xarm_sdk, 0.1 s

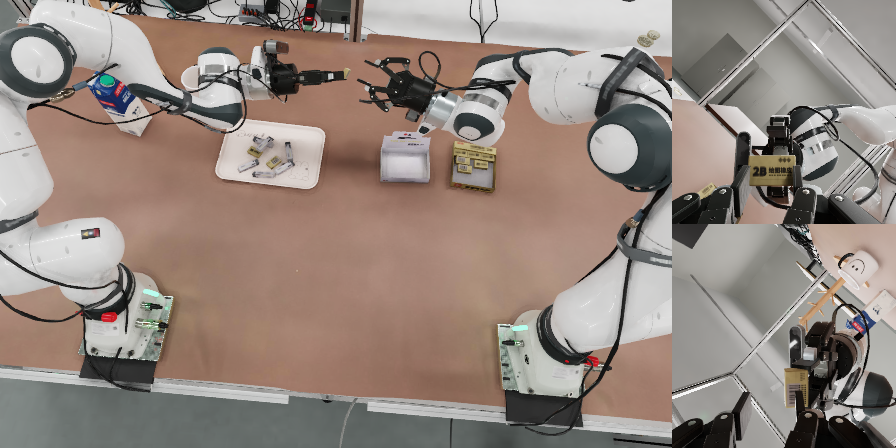R 552 -28 302, 30 95 13, -65 30 -70, 42. L 547 33 288, 2 -98 17, -69 11 71, 38. Camera -210 -8 1085, 41 2 -91, 9 -100 2
right.set_servo_cartesian([551.8, -28.3, 301.7, -79.2, 44.6, -9.8])
right.set_gripper_position(407)
left.set_servo_cartesian([546.7, 32.7, 287.7, 76.2, -42.7, 10.8])
left.set_gripper_position(369)

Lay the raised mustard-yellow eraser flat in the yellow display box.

right.set_servo_cartesian([557.5, -21.4, 295.5, -78.1, 45.1, -8.7])
right.set_gripper_position(411)
left.set_servo_cartesian([566.6, 37.3, 296.9, 72.3, -42.3, 17.1])
left.set_gripper_position(0)
